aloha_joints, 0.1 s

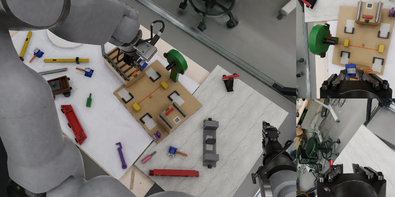R joints -51 68 16 123 113 -16 74, 517 -100 179, 68 33 -66, -43 -56 -71, 22. L joints 89 69 -18 -114 -66 -3 21, 432 348 200, 24 -1 -97, -97 0 -24, 26. Camera 91 35 1016, 29 24 -93, 64 -77 0
[1.547, 1.197, -0.310, -1.983, -1.147, -0.055, 0.368, 0.29, -0.890, 1.185, 0.278, 2.142, 1.967, -0.284, 1.299, 0.25]

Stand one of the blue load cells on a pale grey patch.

[1.568, 1.182, -0.326, -1.960, -1.284, 0.027, 0.362, 0.00, -0.890, 1.185, 0.278, 2.142, 1.967, -0.284, 1.299, 0.25]
